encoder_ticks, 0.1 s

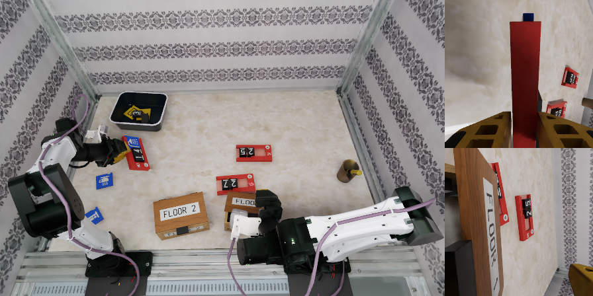R joints 97 58 39 -59 58 -1, 124 -124 161, 84 21 -51, 53 -10 84, 71. L joints 22 92 63 -48 48 -8, 339 309 133, 43 -62 -66, 22 -64 74, 16. Camera -167 -41 893, 56 2 -83, -1 -100 -3
3152,2709,2495,1373,2709,2038,71,2293,3091,2768,1507,2596,1959,16

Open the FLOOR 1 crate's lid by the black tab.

2988,2633,2525,1504,2600,1750,70,2293,3091,2768,1507,2596,1959,0
